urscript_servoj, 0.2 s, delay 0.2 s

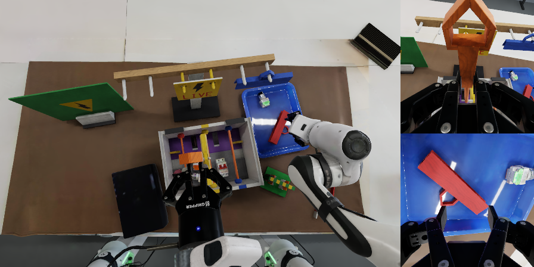R joints -6 2 8 -131 -7 152 -101, 600 -379 110, 32 -3 -95, 89 35 29, 59. L joints 18 -39 -57 -114 7 132 -55, 451 21 461, 80 8 -59, 15 -99 7, 20. Camera 454 18 866, 15 -2 -99, 0 -100 2
servoj([-0.0991, 0.0370, 0.1456, -2.2913, -0.1263, 2.6616, -1.7702]) # right
rq_move(83) # right
servoj([0.3068, -0.6810, -0.9918, -1.9879, 0.1176, 2.3119, -0.9682]) # left
rq_move(197) # left

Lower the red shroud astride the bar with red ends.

servoj([-0.0856, 0.0364, 0.1558, -2.3837, -0.3279, 2.7604, -2.0226]) # right
servoj([0.3707, -0.6812, -1.1001, -2.0398, 0.1298, 2.3831, -1.0655]) # left
rq_move(254) # left
